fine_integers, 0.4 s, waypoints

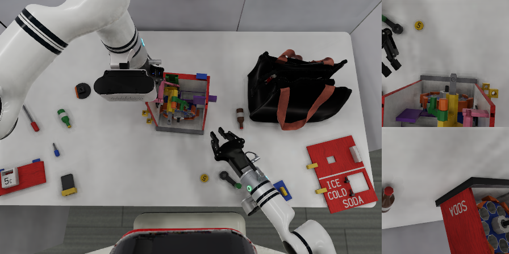R 321 -84 120, 81 50 -30, -48 86 16, 20. L 410 86 262, 2 -8 -100, 5 100 -8, 17. Camera 147 -11 866, 25 0 -97, -1 -100 0
32065,-8359,11982,-3687,18664,4946,2020,40989,8627,26206,781,31180,-1268,1725

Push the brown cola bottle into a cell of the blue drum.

31894,-9915,10734,-7896,18301,1764,2072,40967,8628,26211,768,31186,-1271,1820
